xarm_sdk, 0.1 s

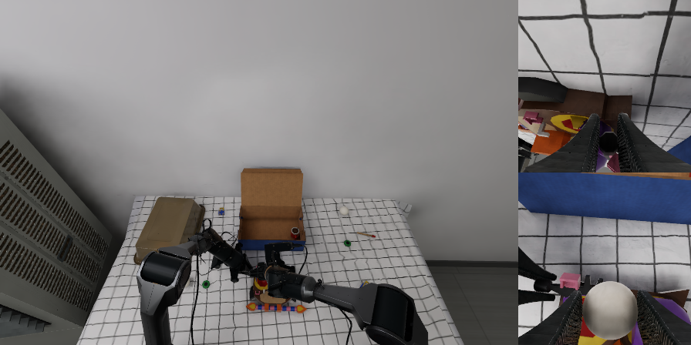R 270 13 103, 51 6 -86, 10 -99 -1, 38. L 282 87 42, -13 -60 -79, 99 -3 -14, 13. Camera -67 48 936, 69 1 -73, 1 -100 0
right.set_servo_cartesian([270.2, 12.9, 103.3, -179.1, -31.1, 5.3])
right.set_gripper_position(323)
left.set_servo_cartesian([282.0, 86.9, 41.7, -169.7, 37.0, 94.2])
left.set_gripper_position(110)

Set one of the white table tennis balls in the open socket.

right.set_servo_cartesian([250.7, 22.5, 102.4, -179.0, -31.1, 9.1])
right.set_gripper_position(289)
left.set_servo_cartesian([281.7, 86.9, 41.5, -169.7, 37.0, 94.3])
left.set_gripper_position(58)
